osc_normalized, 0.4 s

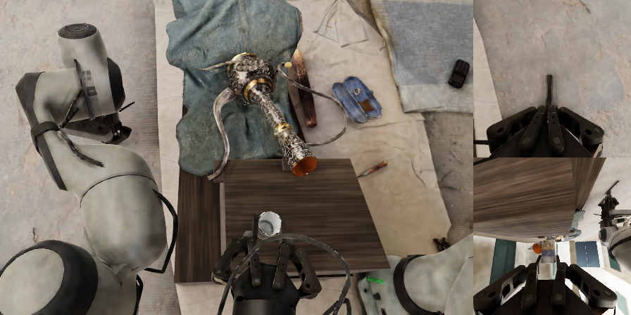R 84 -96 405, 92 -18 -34, 19 98 0, 35. L 379 245 20, -24 6 -97, 23 97 0, 0. Camera -1 -2 885, 37 -10 -92, -4 -100 9

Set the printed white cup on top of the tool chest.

[-0.002, 0.001, -0.002, 0.000, 0.000, 0.000, 0.21, 0.000, 0.000, 0.000, 0.000, 0.000, 0.000, 1.00]
